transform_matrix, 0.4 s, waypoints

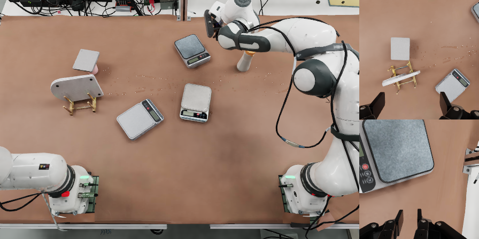R 768 -160 111, 36 16 -92, 90 19 39, 24. L 526 432 516, 2 0 -100, -17 -99 -1, 84. Camera -90 33 1036, 36 0 -93, 0 -100 0
right matrix: -0.232 0.903 0.361 0.768 0.970 0.186 0.158 -0.160 0.076 0.386 -0.919 0.111; gripper: 0.024
left matrix: 0.986 -0.169 0.017 0.526 -0.169 -0.986 0.002 0.432 0.017 -0.005 -1.000 0.516; gripper: 0.084

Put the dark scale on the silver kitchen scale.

right matrix: -0.445 0.792 0.418 0.798 0.895 0.403 0.190 -0.130 -0.018 0.459 -0.888 0.073; gripper: 0.017
